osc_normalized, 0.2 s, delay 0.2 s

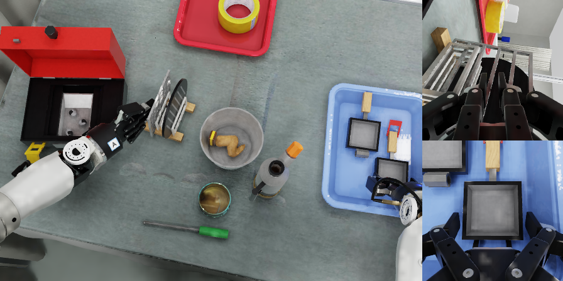R 476 -419 22, 55 4 -84, 5 -100 -1, 85. L 509 176 99, 82 -54 -19, 21 -3 98, 17. Camera 156 -42 1052, 30 6 -95, 21 -98 0

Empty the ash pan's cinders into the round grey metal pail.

[-0.066, 0.003, 0.103, 0.000, 0.000, 0.000, -0.96, -0.061, 0.063, 0.094, 0.041, 0.090, 0.030, 0.61]
